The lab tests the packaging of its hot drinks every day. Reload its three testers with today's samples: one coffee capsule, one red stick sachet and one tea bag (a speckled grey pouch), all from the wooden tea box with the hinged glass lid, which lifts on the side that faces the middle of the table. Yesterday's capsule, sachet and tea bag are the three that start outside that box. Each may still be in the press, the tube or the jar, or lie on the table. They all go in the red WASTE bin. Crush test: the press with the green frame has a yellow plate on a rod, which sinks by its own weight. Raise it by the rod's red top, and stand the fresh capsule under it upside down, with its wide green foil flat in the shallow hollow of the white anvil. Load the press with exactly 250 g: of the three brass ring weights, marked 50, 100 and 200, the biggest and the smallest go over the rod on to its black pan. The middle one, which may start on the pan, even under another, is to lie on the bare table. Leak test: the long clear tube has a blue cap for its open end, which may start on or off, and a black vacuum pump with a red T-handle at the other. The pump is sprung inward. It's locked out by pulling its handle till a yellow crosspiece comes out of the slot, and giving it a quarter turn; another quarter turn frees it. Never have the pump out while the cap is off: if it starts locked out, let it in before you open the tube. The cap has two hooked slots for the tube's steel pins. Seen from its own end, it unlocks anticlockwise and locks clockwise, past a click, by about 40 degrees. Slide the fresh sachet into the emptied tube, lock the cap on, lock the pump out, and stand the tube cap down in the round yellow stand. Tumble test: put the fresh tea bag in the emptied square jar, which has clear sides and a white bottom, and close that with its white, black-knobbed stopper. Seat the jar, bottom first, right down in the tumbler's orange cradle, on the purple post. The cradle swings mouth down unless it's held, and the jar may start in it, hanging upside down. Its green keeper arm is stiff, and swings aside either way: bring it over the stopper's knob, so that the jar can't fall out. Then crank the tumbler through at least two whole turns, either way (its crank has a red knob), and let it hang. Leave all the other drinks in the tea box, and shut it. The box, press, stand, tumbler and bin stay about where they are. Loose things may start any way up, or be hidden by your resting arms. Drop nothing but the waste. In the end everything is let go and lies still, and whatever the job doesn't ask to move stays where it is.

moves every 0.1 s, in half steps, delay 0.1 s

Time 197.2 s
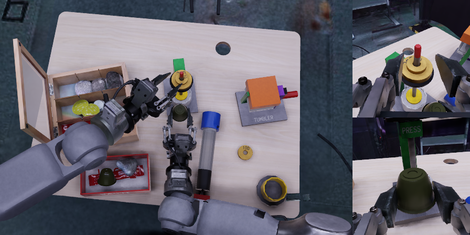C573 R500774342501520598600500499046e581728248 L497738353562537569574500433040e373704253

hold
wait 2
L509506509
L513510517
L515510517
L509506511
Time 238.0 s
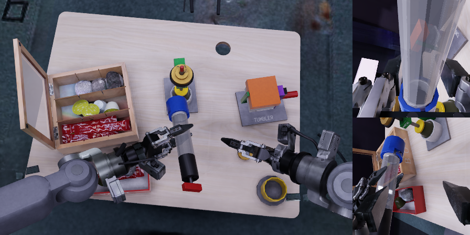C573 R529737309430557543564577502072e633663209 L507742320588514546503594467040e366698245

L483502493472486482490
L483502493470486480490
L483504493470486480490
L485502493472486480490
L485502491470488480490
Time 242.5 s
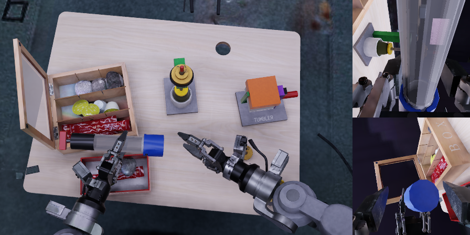C573 R498738311419523554517597484072e629680226 L466743317537517592504401517040e370707193

R478506498497502508500 L498494498497496492490e518508470
R486500499 L498494498e520510470
R490502499498500504500 L498496498500498494490
R488500501498502506500 L498496498500498494490
R486502501498502506500e492524499 L498496498498498494490
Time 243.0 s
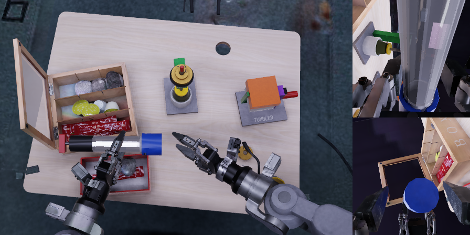C573 R494738311419519556510598482072e627683228 L465742317535518592497402520040e373708188

R484502499498502506500e492524499 L498496498498498494490
R486500499 L498494498500498494490e513506481
R490498499 L500494498e513506483
R494498500 L500496500
R496498500 L502496500
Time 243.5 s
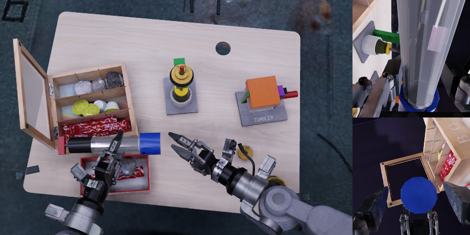C573 R492739311419517556507598481072e626687229 L465742317534518592493403522040e375709186

L502496500
L502496500
L502496500
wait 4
R482504499498500506500
R466506499497500508500
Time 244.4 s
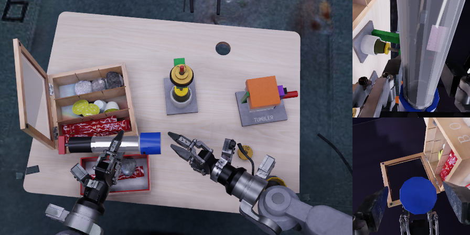C573 R491738311419516557506598481072e626688229 L465742317534518592493403521040e375709186

R474508496496500506500
R478506498
R478506500
R476502498
R486502497e492520497
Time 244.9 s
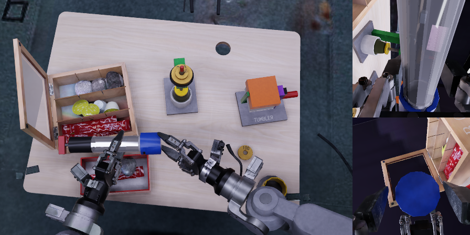C573 R484739311419514557503598480072e623693233 L465742317534518592493403521040e375709186

R488502499e494520495
R486500499
R484500499
R486502499
R488500499
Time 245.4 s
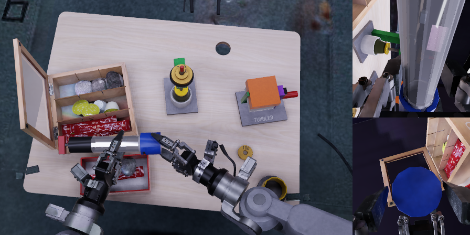C573 R481739311419514556503598480072e621696233 L465742317534518592493403521040e375709186

R494502500500500502460
R498502500500500502460
R500504500500500500460
R500500498500500500460
R500500498500500500460
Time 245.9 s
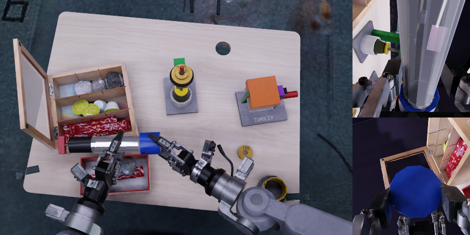C573 R480740311419513557502598480055e620697234 L465742317534517592493403521040e375709186

R500500498500500500460
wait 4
R500500500508500499490
R500500500516498497490
R498500500524498496490
R498498500530498496490
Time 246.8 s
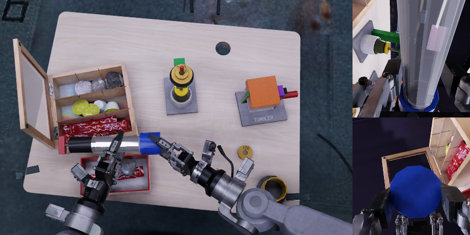C573 R480739311418509557504599489055e620698234 L465742317535517592493403521040e375709186

R498500500532498497490
R498500500534498499490
R498502500534498499490
R498502500534498499490
R498502502534498501490e482532495
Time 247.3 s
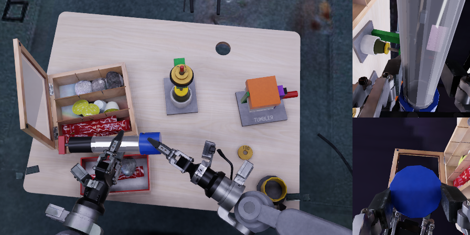C573 R480739311417493556506598521055e617702235 L465742317535517592493403521040e375709186

R498502502534498501490e480534496
R500502502532498501490
R500500500534498501490
R498500502532498499490
R498502502526498500490
